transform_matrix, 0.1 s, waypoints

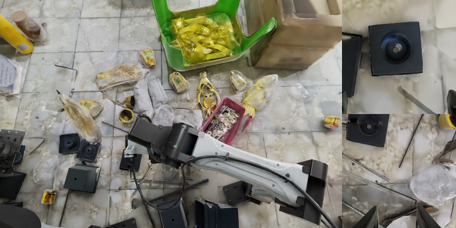R 241 20 161, 21 21 -95, 96 -25 15, 37. L 380 532 77, 12 42 -90, 94 -35 -3, 96. Camera 148 1 765, 28 -9 -96, -30 -95 0
right matrix: 0.205 0.957 0.206 0.241 0.945 -0.248 0.214 0.020 0.256 0.151 -0.955 0.161; gripper: 0.037
left matrix: 0.326 0.937 0.124 0.380 0.838 -0.347 0.422 0.532 0.438 -0.034 -0.898 0.077; gripper: 0.096

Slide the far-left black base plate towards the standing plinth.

right matrix: 0.225 0.963 0.150 0.243 0.961 -0.245 0.130 -0.064 0.162 0.115 -0.980 0.158; gripper: 0.036
left matrix: 0.284 0.948 0.145 0.392 0.827 -0.319 0.463 0.544 0.485 -0.012 -0.874 0.081
